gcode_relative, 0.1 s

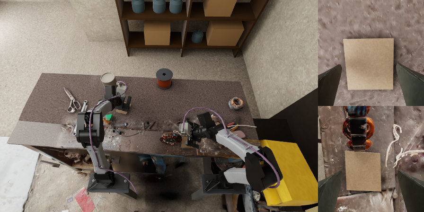R 231 -130 65, 14 66 -74, 99 -9 11, 87. L 472 293 42, 61 -21 -76, -34 -94 0, 87. Camera -141 23 995, 54 2 -84, 1 -100 -2

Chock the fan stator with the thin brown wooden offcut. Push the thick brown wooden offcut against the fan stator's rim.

T1 G91 G1 X0.0 Y0.0 Z0.0 A0.0 B0.0 C0.0 S86.6
